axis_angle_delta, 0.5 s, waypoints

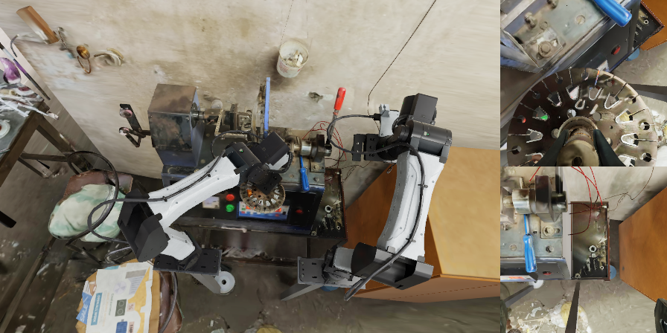R 274 -276 634, 46 0 -89, 1 -100 0, 98. L 222 -3 517, 30 -27 -91, -66 -75 0, 16. Camera -150 33 1266, 48 2 -88, 8 -100 2

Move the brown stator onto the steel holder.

right position: 0.0 0.0 0.0
left position: 9.3 -9.3 3.1; rotation: -0.31 -0.42 0.85 14.1; gripper: 0.0
